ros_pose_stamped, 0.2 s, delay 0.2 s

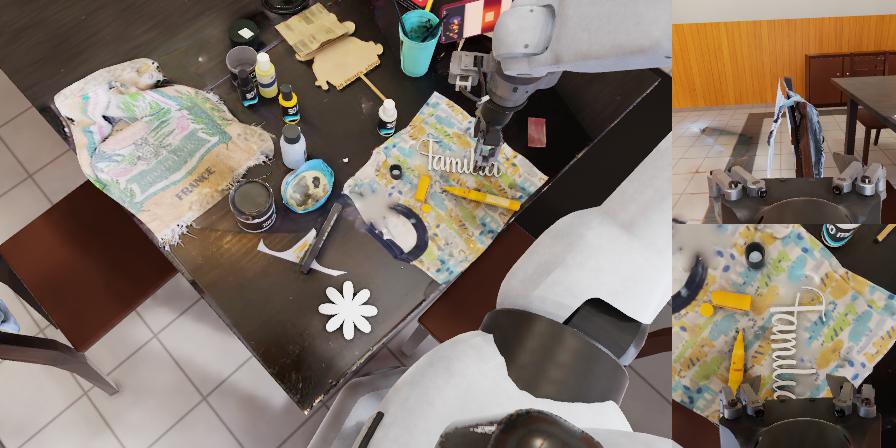R 170 -531 40, 0 1 -100, 41 -91 -1, 74. L 538 329 180, 93 -27 -25, -28 -96 0, 90. Camera 137 9 876, 20 -32 -93, -85 -52 0
right_pose: {position: {x: 0.1703, y: -0.5312, z: 0.0400}, orientation: {x: -0.977, y: -0.211, z: 0.001, w: 0.003}}
right_gripper: {position: 0.0743}
left_pose: {position: {x: 0.5385, y: 0.3291, z: 0.1800}, orientation: {x: 0.783, y: -0.113, z: 0.606, w: 0.085}}
left_gripper: {position: 0.0898}

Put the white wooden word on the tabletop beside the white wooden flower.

right_pose: {position: {x: 0.1718, y: -0.5325, z: 0.0328}, orientation: {x: -0.978, y: -0.210, z: 0.001, w: 0.004}}
right_gripper: {position: 0.0737}
